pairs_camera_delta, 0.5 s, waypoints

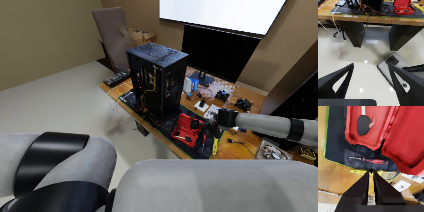R 274 166 627, 5 66 75, 22 -74 63, 9. L -336 281 488, 48 -3 88, 79 44 -42, 89. Base. Camera 634, 0 -70 -72

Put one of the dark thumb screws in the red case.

R: position x=-75 y=+19 z=+28 rotation rx=+1.1 ry=-8.2 rz=-9.0 grip=-5 | L: position x=+0 y=+0 z=+0 grip=+1 | base forward=+0 left=+0 turn_left=+0.0
